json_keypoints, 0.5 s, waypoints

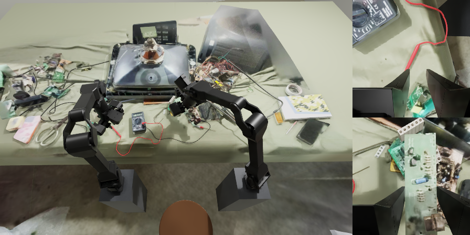R 366 -13 87, 32 18 -93, 48 -88 0, 37. L 263 351 90, -6 -5 -100, -92 38 4, 22. Camera -199 40 874, 54 -1 -84, -2 -100 0
{"right": {"points": [327.5, -34.4, 198.5, 352.1, 12.0, 86.9, 379.8, -38.1, 86.8]}, "left": {"points": [270.6, 356.7, 209.5, 243.8, 358.7, 90.7, 282.7, 342.5, 89.1]}}

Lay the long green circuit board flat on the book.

{"right": {"points": [369.1, -235.6, 259.1, 416.4, -220.0, 147.4, 408.3, -266.5, 147.4]}, "left": {"points": [270.8, 356.7, 209.4, 243.9, 358.7, 90.6, 282.9, 342.5, 89.0]}}
